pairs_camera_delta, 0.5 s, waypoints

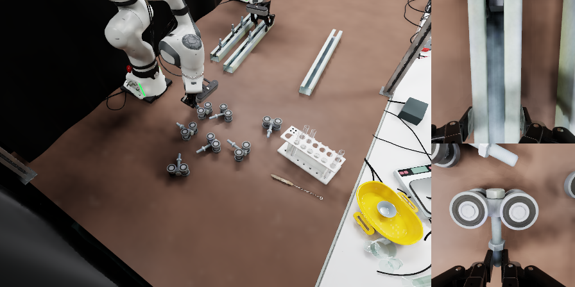R -103 -182 1173, -5 50 87, -64 65 -41, 12. L 270 -678 1503, 7 58 81, -84 -40 35, 57. Camera 870, -7 -58 -81

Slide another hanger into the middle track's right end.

R: position x=+17 y=-60 z=-102 rotation rx=+17.7 ry=-18.2 rz=+11.8 grip=-12 | L: position x=+0 y=+0 z=+0 rotation rx=+0.0 ry=+0.1 rz=+0.0 grip=-27
